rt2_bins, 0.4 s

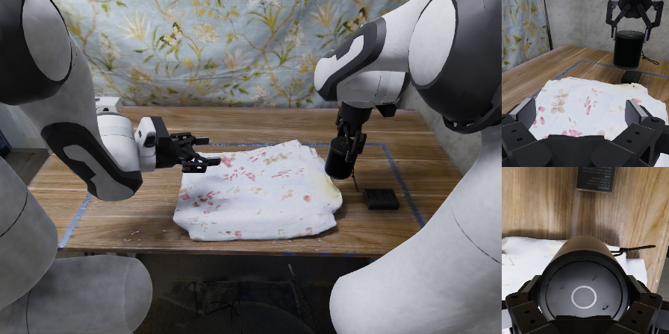R 488 -273 212, -2 2 -100, -99 -11 1, 76. L 459 91 226, 41 -87 -27, -91 -42 1, 85. Camera -180 -13 766, 73 0 -68, 1 -100 1

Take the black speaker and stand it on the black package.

0 127 82 114 127 128 110 148 128 128 129 128 128 128 0
